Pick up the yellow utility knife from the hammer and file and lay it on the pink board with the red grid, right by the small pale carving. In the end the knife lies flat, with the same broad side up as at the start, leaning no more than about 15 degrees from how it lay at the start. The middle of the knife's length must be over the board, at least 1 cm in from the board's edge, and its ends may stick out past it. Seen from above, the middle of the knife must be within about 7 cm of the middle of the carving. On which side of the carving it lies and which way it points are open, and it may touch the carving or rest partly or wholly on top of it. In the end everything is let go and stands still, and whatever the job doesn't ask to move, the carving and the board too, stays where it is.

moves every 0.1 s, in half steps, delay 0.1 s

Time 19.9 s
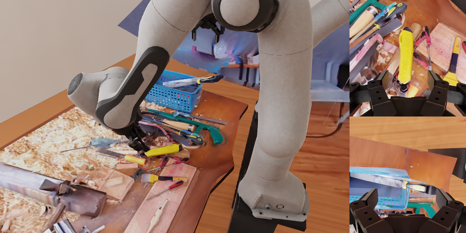C540 R531629523502600499594497466085e641540485 L474676425550585517524506403054e532542401

L508524509509506492500
L509524508506506492500
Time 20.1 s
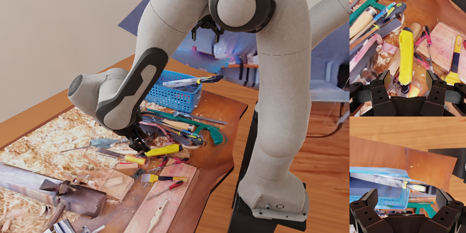C540 R531629523502600499594497466085e641540485 L474677426551584518522507403054e531543402

L508524506506506492500
L505520506505504493500
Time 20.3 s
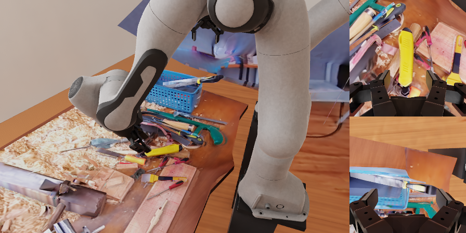C540 R531629523502600499594497466085e641540485 L475678426552584517521507403054e530543402

L502516506506502495500
L500512506505502496500
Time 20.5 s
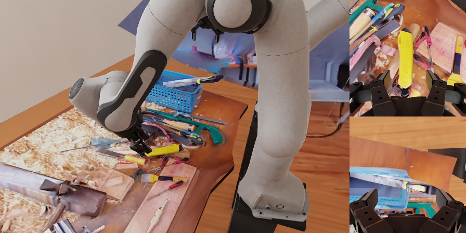C540 R531629523502600499594497466085e641540485 L476679426552584517521507402054e530544402

L498510504505502496500
L498510504505502496500
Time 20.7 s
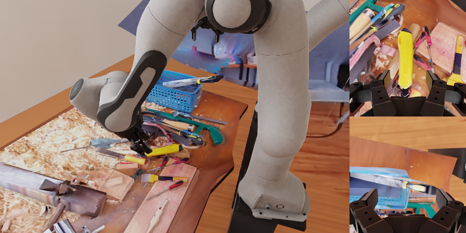C540 R531629523502600499594497466085e641540485 L476679426552583517521507402054e529544402

L498510504505500496500
L500510503
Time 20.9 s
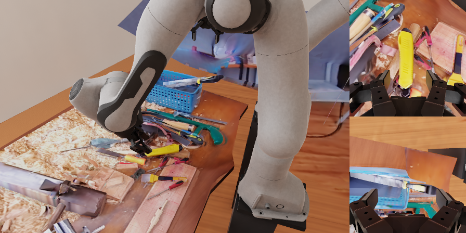C540 R531629523502600499594497466085e641540485 L475679426552583518520508402054e529544402

L500506503
hold
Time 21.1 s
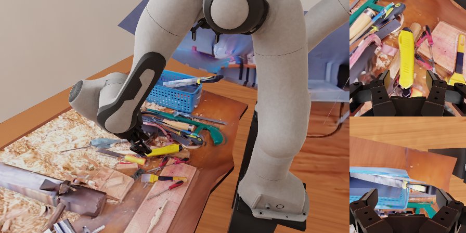C540 R531629523502600499594497466085e641540485 L475680426553583519521509403054e528545402

hold
hold
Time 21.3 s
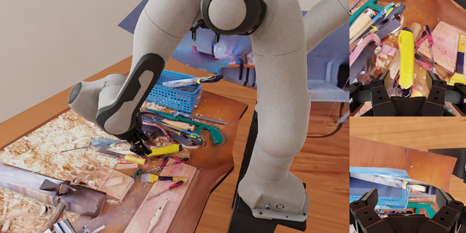C540 R531629523502600499594497466085e641540485 L475680426554582519521509403054e527545403

hold
hold
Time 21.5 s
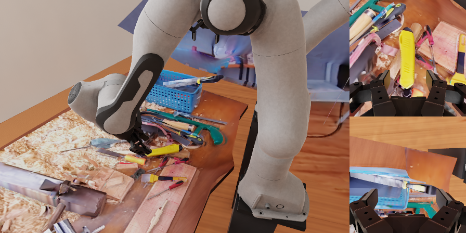C540 R531629523502600499594497466085e641540485 L475680427554582519521509403054e527545403

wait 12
L511514504
L519528507
L528540510
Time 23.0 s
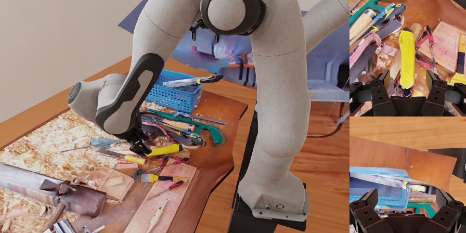C540 R531629523502600499594497466085e641540485 L476680427554582519521509403054e527545403

L527548513
L523550511
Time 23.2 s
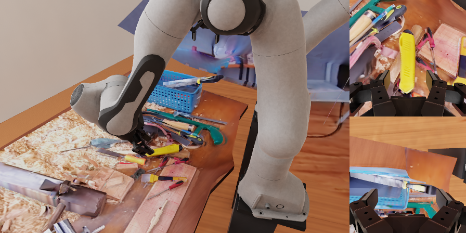C540 R531629523502600499594497466085e641540485 L478682427555581520521509403054e527545403

L516546510
L511544506
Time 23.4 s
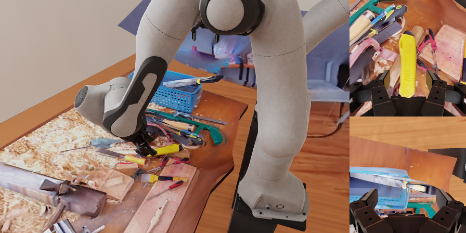C540 R531629523502600499594497466085e641540485 L480684428555581520522509403054e527545403

L508540506
L507538508
